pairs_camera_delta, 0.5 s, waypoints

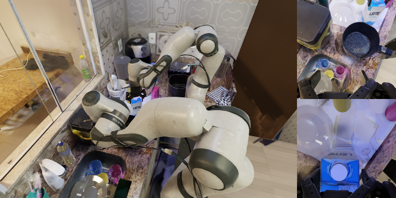R -92 25 1288, -1 75 66, 96 -17 20, 89. L -212 160 920, -1 46 89, 99 -15 9, 89. Camera 1031, 0 -75 -66

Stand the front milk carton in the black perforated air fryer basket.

R: position x=-3 y=+7 z=+6 rotation rx=+0.0 ry=+0.6 rz=+0.0 grip=-54 | L: position x=+9 y=+9 z=+37 rotation rx=+8.4 ry=+2.3 rz=+3.2
